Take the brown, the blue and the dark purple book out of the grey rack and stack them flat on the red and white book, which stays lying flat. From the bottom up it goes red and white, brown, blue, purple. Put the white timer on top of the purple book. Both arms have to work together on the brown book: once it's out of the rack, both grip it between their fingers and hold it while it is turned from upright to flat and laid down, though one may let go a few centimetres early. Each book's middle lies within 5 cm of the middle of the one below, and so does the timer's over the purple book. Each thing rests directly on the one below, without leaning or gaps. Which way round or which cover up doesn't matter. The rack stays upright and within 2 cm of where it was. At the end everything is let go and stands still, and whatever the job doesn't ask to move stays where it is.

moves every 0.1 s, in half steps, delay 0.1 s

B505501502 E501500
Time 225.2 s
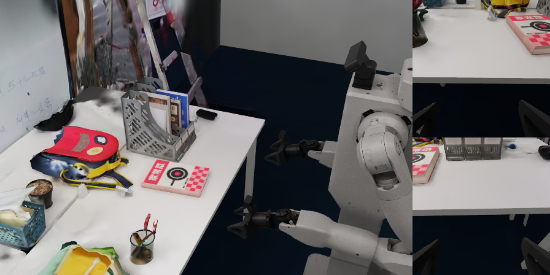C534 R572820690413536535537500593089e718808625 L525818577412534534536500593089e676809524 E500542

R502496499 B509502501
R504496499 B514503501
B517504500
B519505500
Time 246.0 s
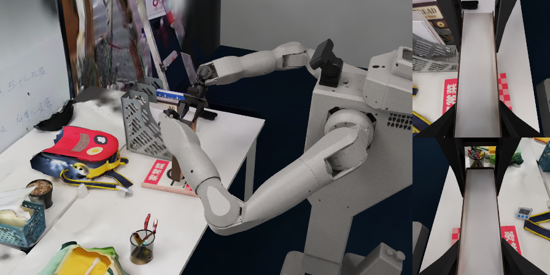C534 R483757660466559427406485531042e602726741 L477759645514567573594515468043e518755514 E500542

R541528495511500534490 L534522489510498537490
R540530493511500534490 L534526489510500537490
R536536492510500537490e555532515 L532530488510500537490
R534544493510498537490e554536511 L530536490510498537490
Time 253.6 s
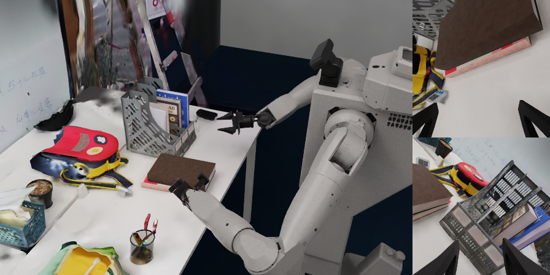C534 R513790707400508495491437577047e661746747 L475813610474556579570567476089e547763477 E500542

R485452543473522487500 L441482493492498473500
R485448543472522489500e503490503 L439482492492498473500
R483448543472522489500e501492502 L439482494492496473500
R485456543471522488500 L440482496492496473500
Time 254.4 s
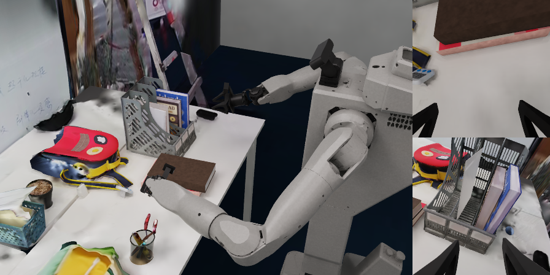C534 R507773725407532519512475596047e659741749 L454808606499573568592528472089e532762493 E500542

R473458547472522489500 L446494506491498471500e459504576
R462466550474522489500 L452508521492498473500
R454476546477520490500 L459522527490498476500
R462482530483514494500 L474514526494498485500
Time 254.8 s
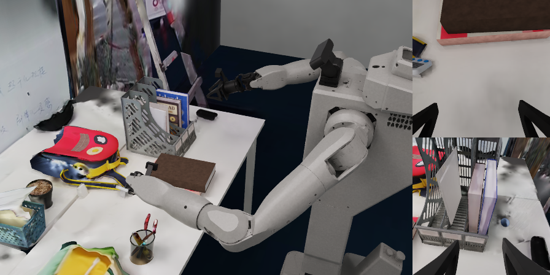C534 R501765736414544527526492596047e653741749 L444809606513576563596507472089e525763507 E500542

R464496518491506499500e464528491 L489516526498498494500
R465510516e468530489 L499520520
R468522512497502499500 L504528516
R475530503496500495500 L505528513499500496500
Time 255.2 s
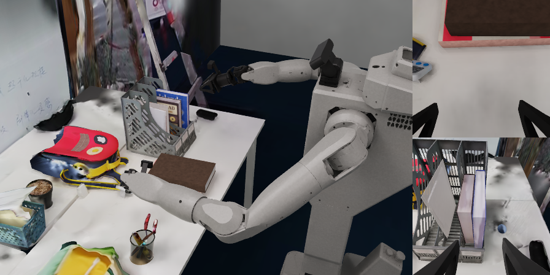C534 R494761742416545530532497595047e646745748 L442811611516576562596502472089e522763515 E500542

R479518502 L504522511
R483508505497502499500 L504516509
R484506504 L503514507
R484506502 L503516507
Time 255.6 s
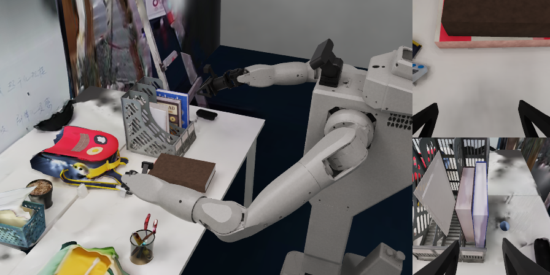C534 R491767742417548529532498595047e642748747 L442814613517576562596500473089e522764517 E500542

R484504504 L503518507
R485504506 L503516507
R490502502498500501500 L501512504
R494500500 L500508500
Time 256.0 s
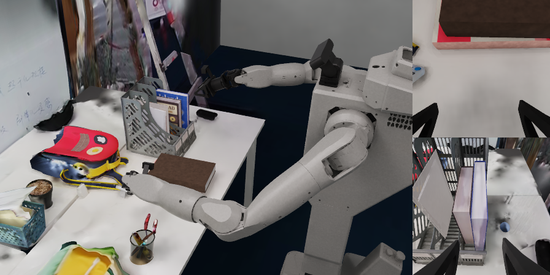C534 R488768743417548530533499594047e640749746 L443816615518576562596500473089e522765519 E500542

R496498500 L500506500
L499506498
R497498499 L499506498
R497496499 L502506499
L503504501
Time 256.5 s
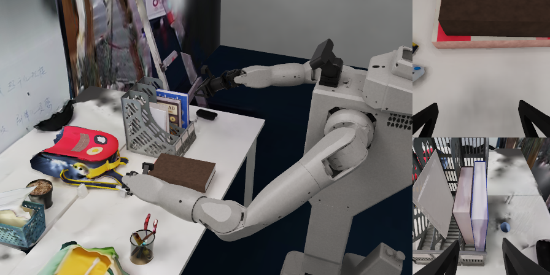C534 R488768743417548529533499594047e640749746 L443816615518576562596500473089e522765519 E500542

hold
hold
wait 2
R475516508497500493500
R456528513495502487500
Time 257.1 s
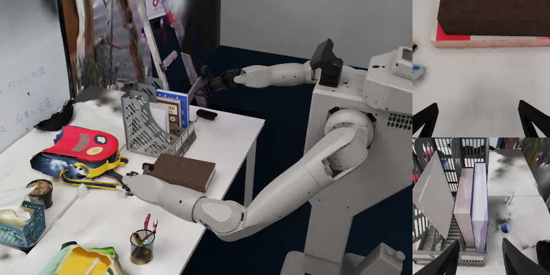C534 R487768744418549529533499594047e639749746 L443817615518577562596500473089e522765519 E500542

R454526509494502490500
R462520502496500495500
R469520504
R475516508
